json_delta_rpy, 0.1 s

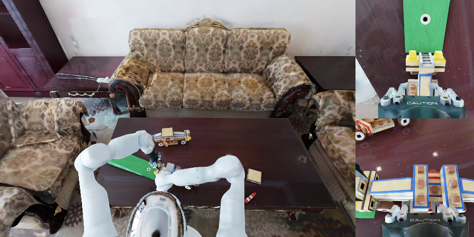R 500 10 103, 48 -15 -86, -31 -95 -1, 42. L 551 110 143, -11 -31 -95, 95 -32 0, 43. Camera -81 -59 1262, 70 4 -71, 3 -100 -3

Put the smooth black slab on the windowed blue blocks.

{"right": {"position": {"x": -0.2, "y": 0.5, "z": 1.6}, "grip": 0.43}, "left": {"grip": 0.43}}
